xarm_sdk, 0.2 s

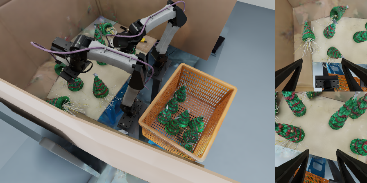R 213 -21 185, 55 10 -83, 21 -98 2, 62. L 278 259 301, 44 -1 -90, 1 -100 1, 90. Camera -235 586 968, 24 -48 -85, -89 -45 0
right.set_servo_cartesian([212.6, -21.4, 185.2, 178.8, -34.0, 12.9])
right.set_gripper_position(590)
left.set_servo_cartesian([277.6, 258.5, 300.8, 179.4, -26.3, 0.6])
left.set_gripper_position(850)

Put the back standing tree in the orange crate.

right.set_servo_cartesian([284.4, -52.7, 207.1, 178.7, -34.5, -7.7])
right.set_gripper_position(599)
left.set_servo_cartesian([277.6, 258.5, 300.9, 179.4, -26.3, 0.6])
